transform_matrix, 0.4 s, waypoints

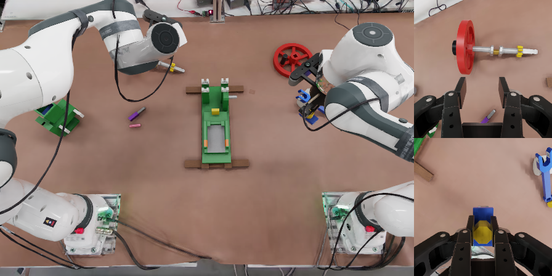R 292 -281 303, -1 -1 -100, 63 -78 0, 23. L 557 249 287, 52 31 -79, -10 -90 -42, 45. Camera -47 30 1042, 33 2 -94, -1 -100 -3
right matrix: 0.775 0.632 -0.010 0.292 0.632 -0.775 -0.008 -0.281 -0.013 -0.001 -1.000 0.303; gripper: 0.023
left matrix: 0.847 -0.101 0.522 0.557 -0.301 -0.901 0.313 0.249 0.439 -0.422 -0.793 0.287; gripper: 0.045

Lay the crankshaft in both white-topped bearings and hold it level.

right matrix: 0.775 0.632 -0.009 0.291 0.632 -0.775 -0.008 -0.281 -0.012 0.000 -1.000 0.303; gripper: 0.000
left matrix: 0.953 -0.188 0.238 0.666 -0.261 -0.909 0.326 0.324 0.155 -0.373 -0.915 0.235
